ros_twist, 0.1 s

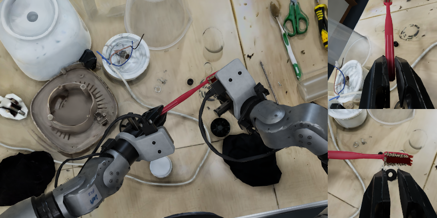R 308 -107 125, 59 34 -73, 49 -87 0, 12. L 281 12 106, 63 -66 -40, -75 -37 -55, 10. Camera 113 30 964, 20 -3 -98, -14 -99 0

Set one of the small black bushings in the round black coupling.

right_twist: {linear: {x: -0.051, y: -0.014, z: -0.002}, angular: {x: -0.02, y: 0.05, z: 0.10}}
right_gripper: {position: 0.008}
left_twist: {linear: {x: -0.044, y: -0.023, z: -0.022}, angular: {x: -0.05, y: 0.28, z: -0.15}}
left_gripper: {position: 0.000}
